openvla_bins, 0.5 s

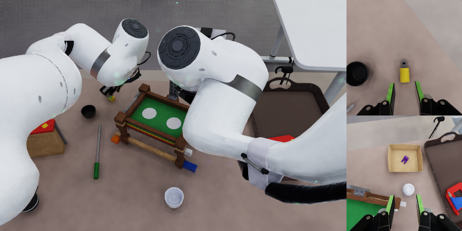R 99 -69 725, 26 11 96, 96 11 -27, 42. L -215 -84 951, -34 39 85, 57 -64 52, 39. Camera 743, 0 -63 -78

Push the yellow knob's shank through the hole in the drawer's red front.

128 128 128 128 128 128 122 127 129 130 129 128 128 116
